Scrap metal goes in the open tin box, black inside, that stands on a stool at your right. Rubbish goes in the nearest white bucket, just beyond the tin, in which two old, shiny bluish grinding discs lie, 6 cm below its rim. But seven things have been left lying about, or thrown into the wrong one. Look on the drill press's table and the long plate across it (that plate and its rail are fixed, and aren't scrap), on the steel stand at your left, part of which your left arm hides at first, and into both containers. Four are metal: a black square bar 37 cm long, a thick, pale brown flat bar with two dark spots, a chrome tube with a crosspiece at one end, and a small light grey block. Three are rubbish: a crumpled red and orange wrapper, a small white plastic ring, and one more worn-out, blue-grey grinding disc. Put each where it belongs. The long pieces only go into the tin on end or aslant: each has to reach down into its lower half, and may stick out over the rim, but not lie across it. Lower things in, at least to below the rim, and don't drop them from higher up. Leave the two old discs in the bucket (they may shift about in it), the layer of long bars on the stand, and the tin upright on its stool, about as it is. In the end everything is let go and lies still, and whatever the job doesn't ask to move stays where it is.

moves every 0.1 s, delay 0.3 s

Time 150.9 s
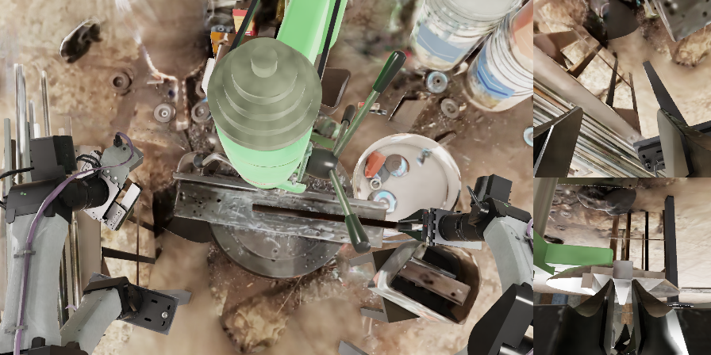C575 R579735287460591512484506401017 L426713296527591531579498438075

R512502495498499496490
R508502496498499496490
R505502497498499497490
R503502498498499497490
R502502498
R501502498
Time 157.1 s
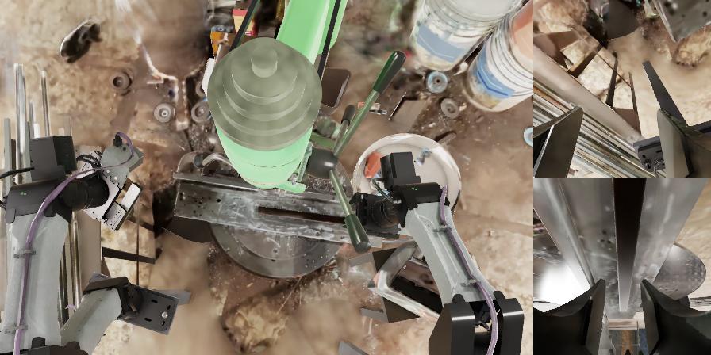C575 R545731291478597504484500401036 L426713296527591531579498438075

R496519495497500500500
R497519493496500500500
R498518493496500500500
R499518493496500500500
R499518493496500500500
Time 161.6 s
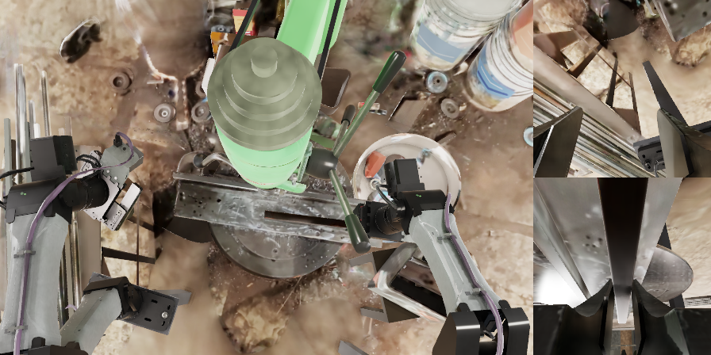C575 R547730287478598501485498401017 L426713296527591531579498438075

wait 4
R510498488497499499490
R520495477494497498490
R523494471492495498490
R531491463491495497490
R534488458490495495490
R537487454489494494490
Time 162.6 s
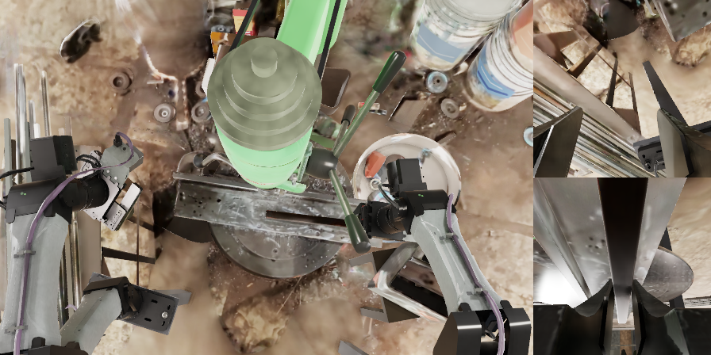C575 R551730285478598500485497401017 L426713296527591531579498438075

R529492457489495494490
R532495456488495493490
R535496455487496492490
R540495453487497491490
R545494451487498490490
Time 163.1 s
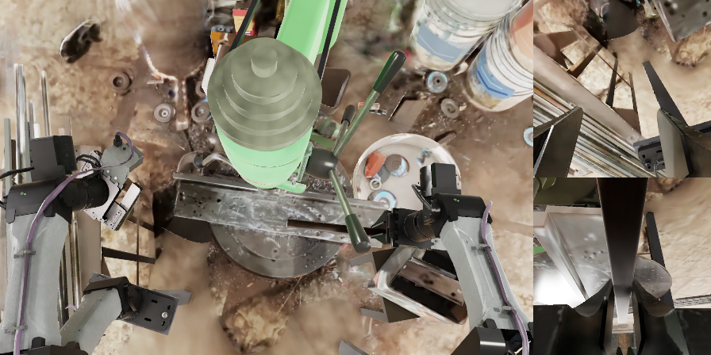C575 R563724280481598498486495401017 L426713296527591531579498438075

R545494449486498489490
R543495448485498489490
R542497447484499488490
R542498448483499487490
R542498448483500487490
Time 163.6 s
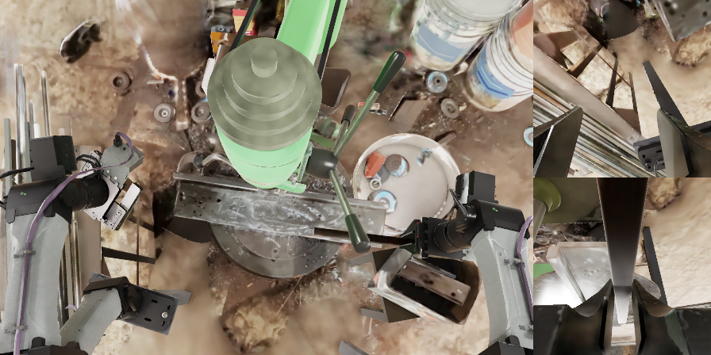C575 R579721273490599496481494402017 L426713296527591531579498438075

R543498448483501486490
R545498448483502485490
R545498449483502484490
R545500449482503484490
R545501449482503483490
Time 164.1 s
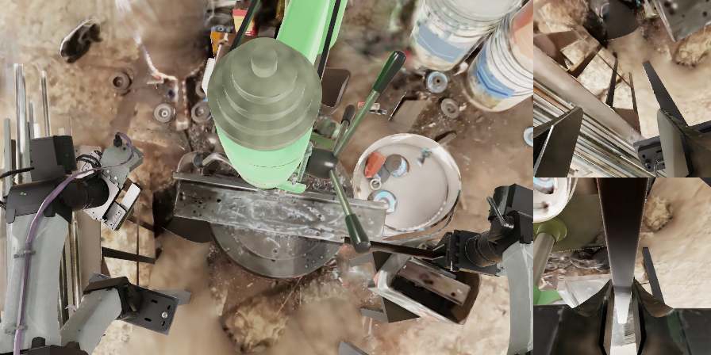C575 R594720267500600492474493404017 L426713296527591531579498438075

R545502450482504483490
R547504451482504481490
R548507453482505480490
R547509454483505480490
R544517454482505481490
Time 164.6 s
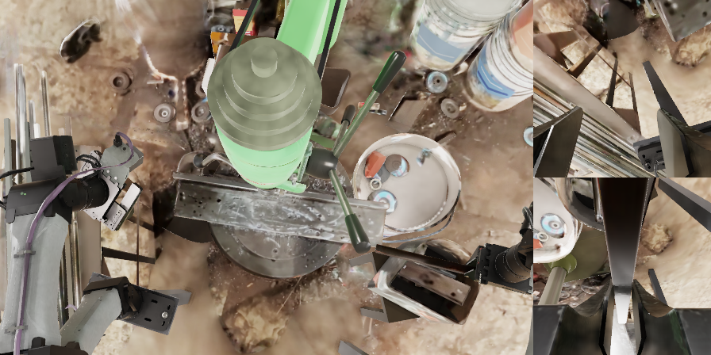C575 R612720259514598485461492408017 L426713296527591531579498438075

R541522455482505482490
R537523458482505483490
R531520463483503486490
R522522466482501489490
R514525467482500492490
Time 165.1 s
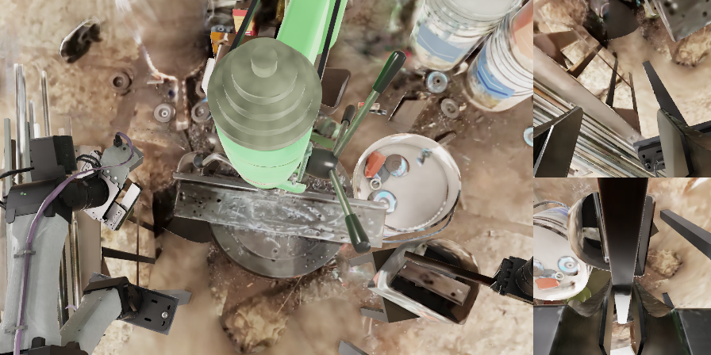C575 R625724253526595481452495413017 L426713296527591531579498438075

R509527466481500494490
R507525465481500496490
R508522466481500495490
R508520467482500495490
R507519466482499495490
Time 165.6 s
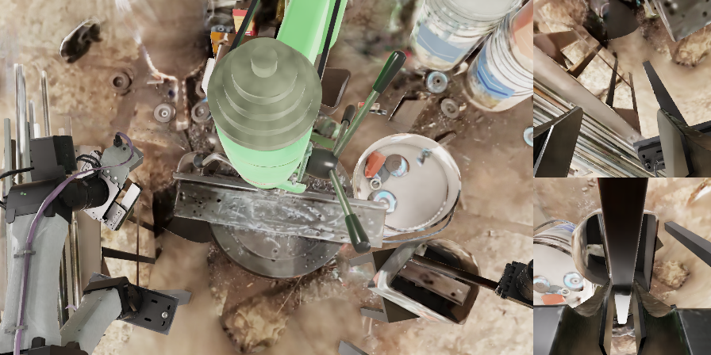C575 R628730251529593479449496414017 L426713296527591531579498438075

R506519465481499495490
R506519465481500495490
R506516465481499495490
R506513466482499495490
R506511466482499495490
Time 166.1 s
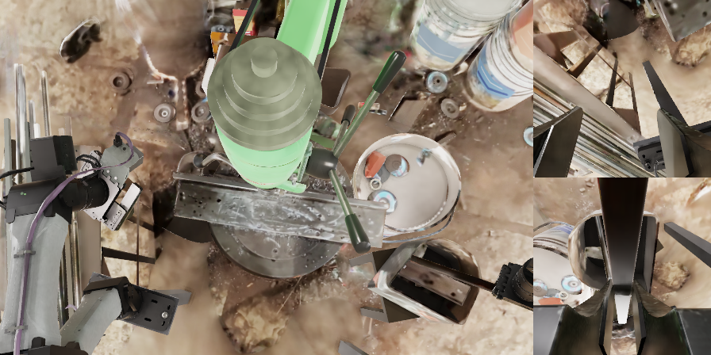C575 R628733251529593478449496414017 L426713296527591531579498438075

R506510466482499495490
R506510466482499495490
R505510465481499496490
R505508467482499496490
R507503474485499495490
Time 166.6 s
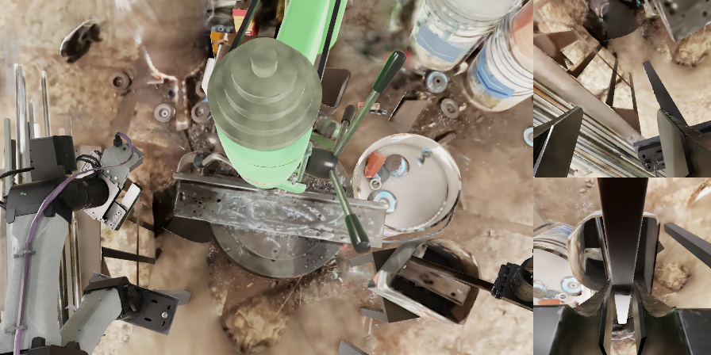C575 R629735250530593478449496414017 L426713296527591531579498438075

R508497481489499494490
R508495486491500494490
R506495488493500495490
R504496490494500497490
R502497493496500498490
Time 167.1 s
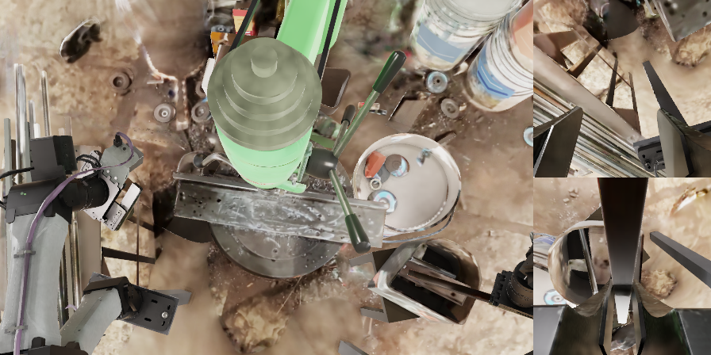C575 R630738244532589468450487414017 L426713296527591531579498438075

R500498495
R500499498
hold
hold
hold
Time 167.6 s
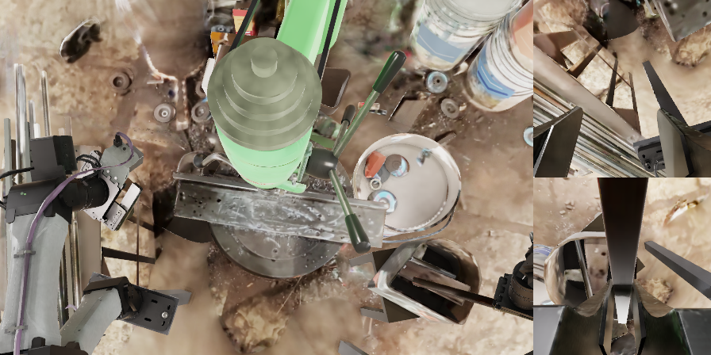C575 R630737242534587464450485415017 L426713296527591531579498438075

hold
R506511502503501497490
R513522504505502494490
R513535504505502494490
R514543507505501494490
R514536510505501494490
R512536511505501494490
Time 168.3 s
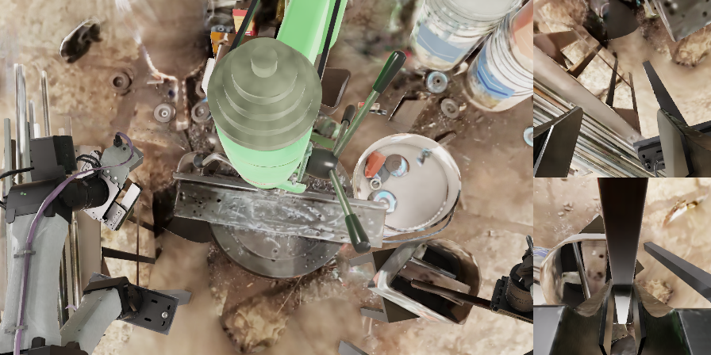C575 R630742240534587464448485416017 L426713296527591531579498438075

R511537510505501495490
R509535509505501495490
R501538509504501497490
R495538510504501497490
R495534512504501497490
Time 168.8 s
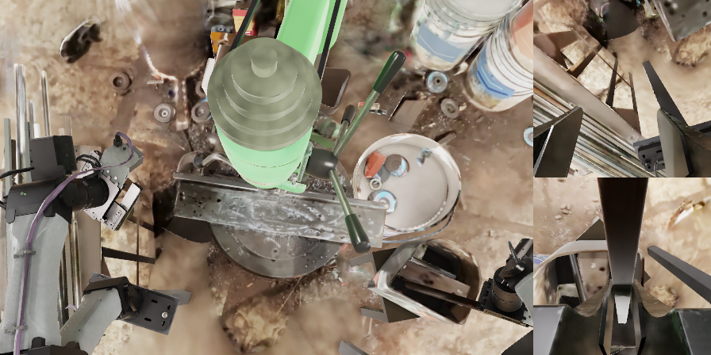C575 R631757240534587463448485416017 L426713296527591531579498438075

R493532513504502497490
R493528514504502496490
R493526514505502496490
R495519511504502497490
R496517508504502498490
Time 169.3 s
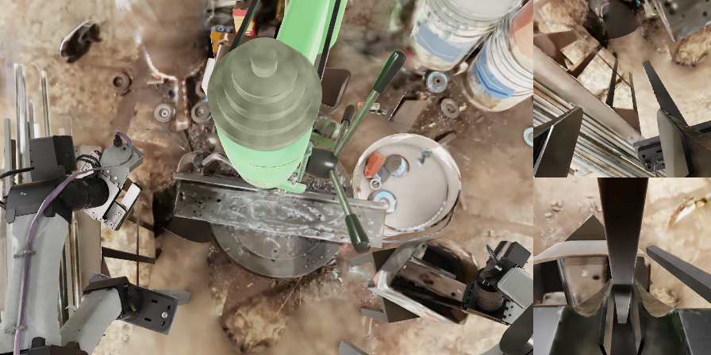C575 R627770240533586462448483416017 L426713296527591531579498438075

R496515507503502498490
R495515507503501498490
R494515506503501499490
R495511505503501499490
R495511503
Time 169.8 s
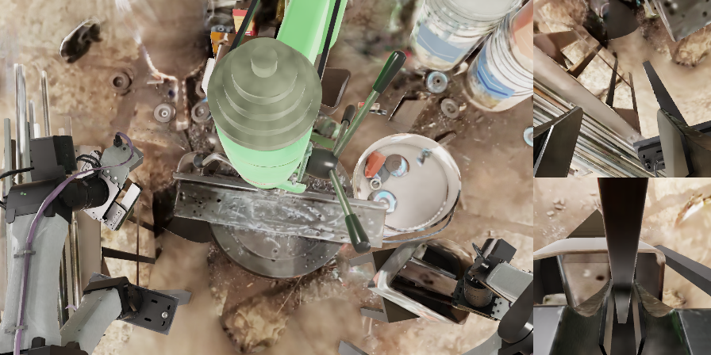C575 R625775242534586463448485416017 L426713296527591531579498438075

R493511502501501500490
R491513502
R491512502
R494509502
R497506503
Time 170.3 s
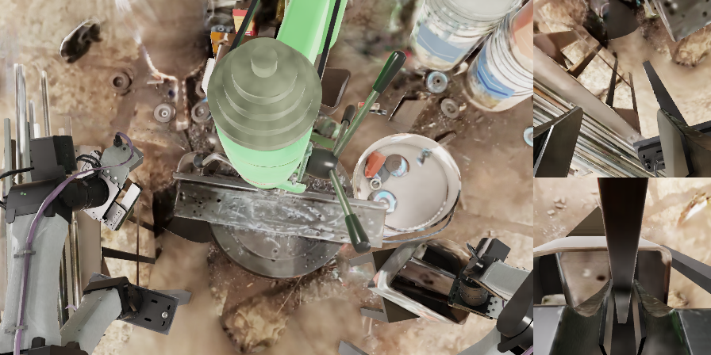C575 R624778242534586462448484416017 L426713296527591531579498438075

R497506503
R497505502
R496505502
R496505501
R496504500
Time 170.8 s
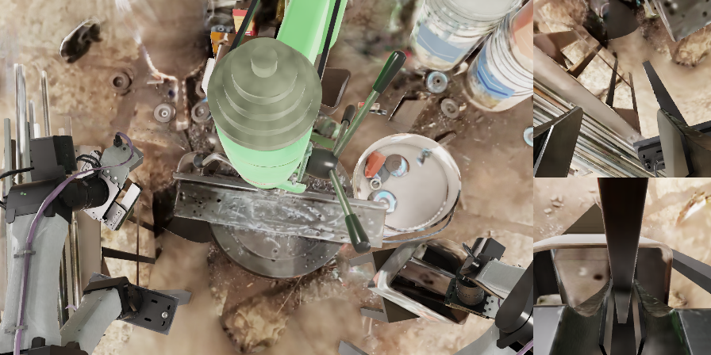C575 R624779242535586463447485416017 L426713296527591531579498438075

R497503500
R498503500
R498503501
R498502501
R499502501
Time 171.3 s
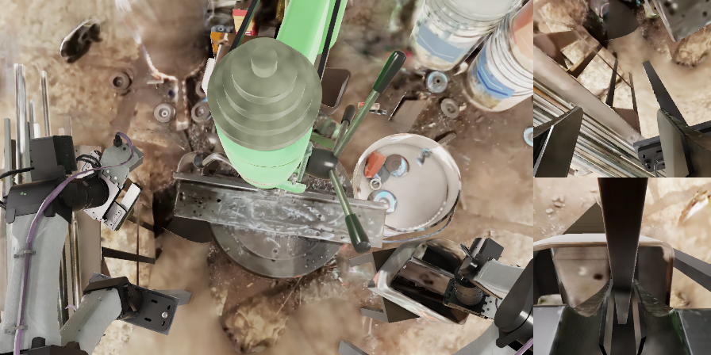C575 R623779242535586463447486416017 L426713296527591531579498438075

hold
hold
hold
hold
R500499501500499500516
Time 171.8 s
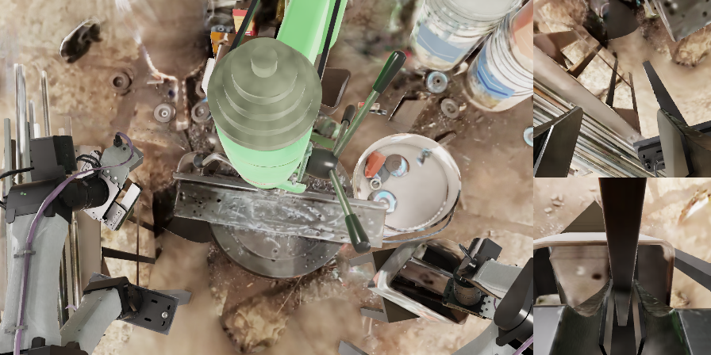C575 R623780242534586463447486417017 L426713296527591531579498438075

R500499501500499500516
R501499501500499500514
hold
hold
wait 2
R491488498497501503500
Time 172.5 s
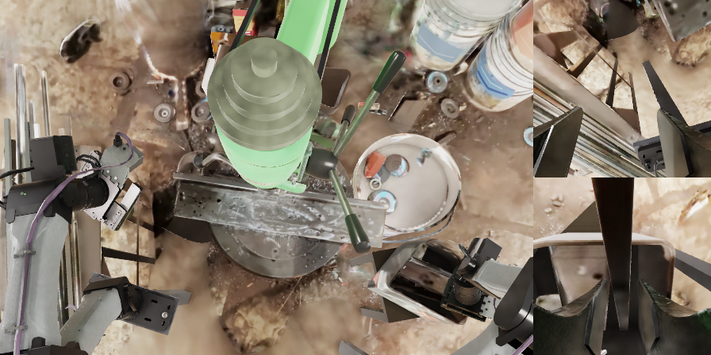C575 R623780242535586463447485416032 L426713296527591531579498438075

R481476495494502505500
R475457491491502507500
R474441489489502508500
R477433490491504507500
R481432495493505505500
R483434506496504503500
R484437515498503502500
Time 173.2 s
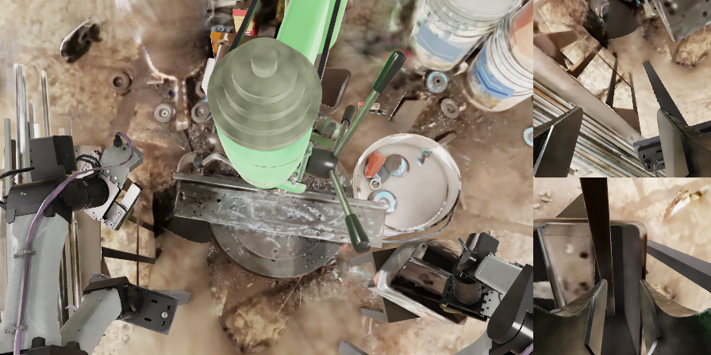C575 R617767242532585457449478417033 L426713296527591531579498438075

R490446528504501499500
R495454535508501498500
R496469522507502499500
R495482510504503501500
R493490499501503503500
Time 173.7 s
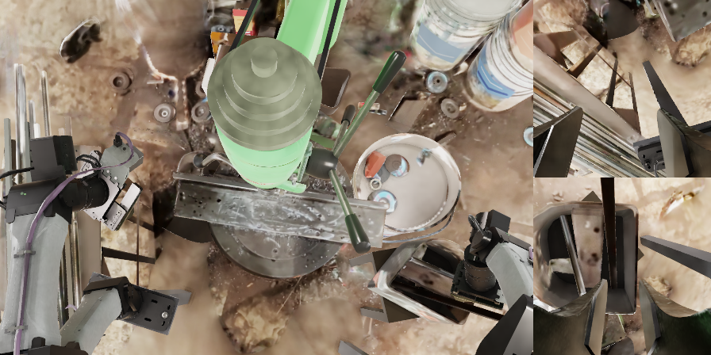C575 R616744253537585462449485415033 L426713296527591531579498438075

R494492499501503503500
R494493501501502503500
R495493502502502503500
R496493503502502502500
R497494504502502501500
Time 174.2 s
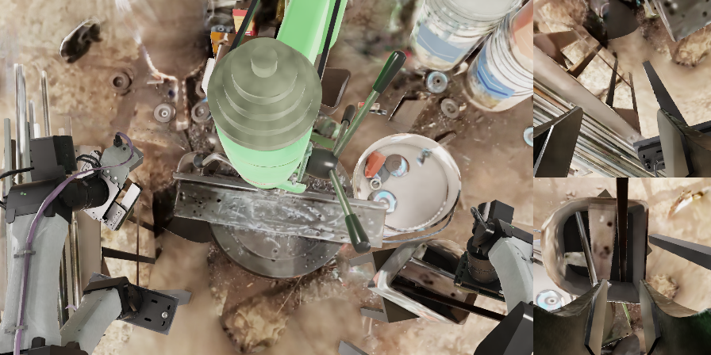C575 R616742254537585462449485416033 L426713296527591531579498438075

R498497502
hold
hold
hold
hold
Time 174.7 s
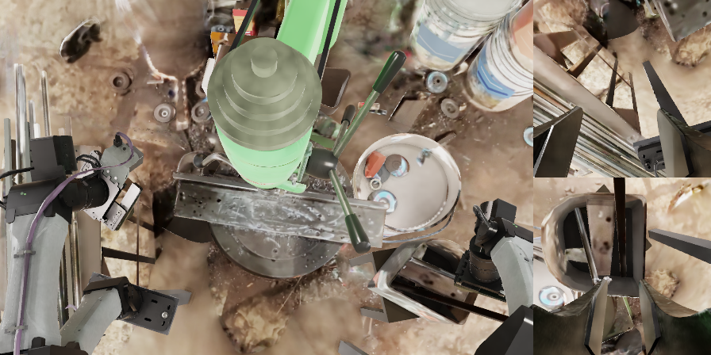C575 R615740255534586463447485417033 L426713296527591531579498438075

hold
hold
hold
hold
hold
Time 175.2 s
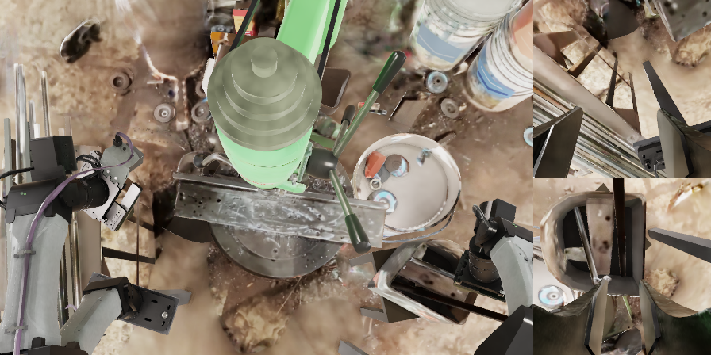C575 R614740255534586463447485417033 L426713296527591531579498438075

hold
hold
hold
hold
hold
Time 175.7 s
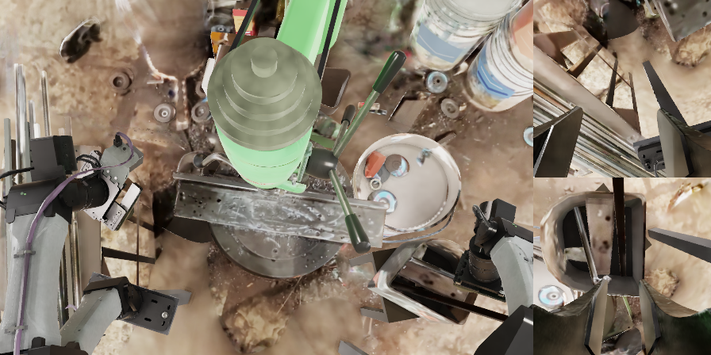C575 R614740255534586463447485417033 L426713296527591531579498438075

hold
hold
hold
hold
hold
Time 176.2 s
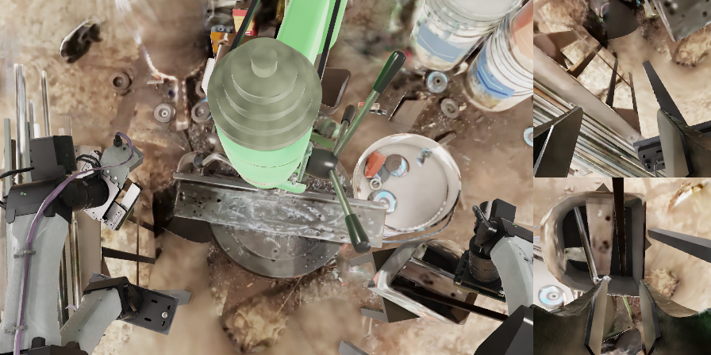C575 R614740255534586463447485417033 L426713296527591531579498438075

done
